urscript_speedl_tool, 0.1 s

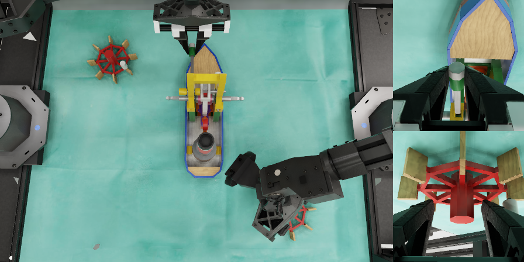R 203 645 -66, 38 87 -32, 63 1 78, 43. L -14 579 304, -2 96 -26, 100 2 1, 13. Camera 687, -1 98 19, 100 1 0

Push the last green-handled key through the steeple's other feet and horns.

speedl(in_tool([0.000, 0.000, 0.000, 0.00, 0.00, 0.00]), a=5) # right
rq_move(82) # right
speedl(in_tool([-0.028, 0.004, 0.006, 0.01, 0.00, 0.03]), a=5) # left
rq_move(255) # left
